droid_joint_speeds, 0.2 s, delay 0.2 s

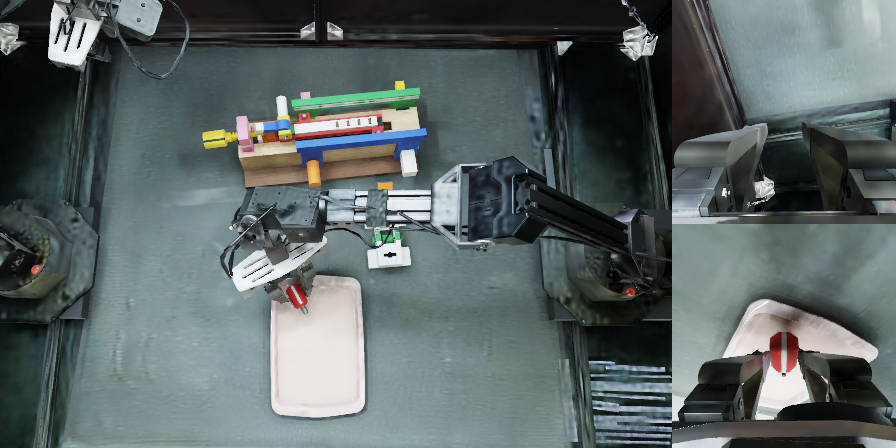R joints -4 48 -32 23 88 52, -57 34 39, -40 -21 -89, 50 -86 -2, 23. L joints 58 -9 14 0 79 70, 283 306 229, 9 -6 -99, -97 21 -10, 29. Camera -180 -17 993, 25 -1 -97, 1 -100 1

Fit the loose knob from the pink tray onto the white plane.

[-0.03, -0.53, 0.62, -0.23, -0.57, -0.29, 1.00, 0.00, 0.00, 0.00, 0.00, 0.00, 0.00, 0.51]
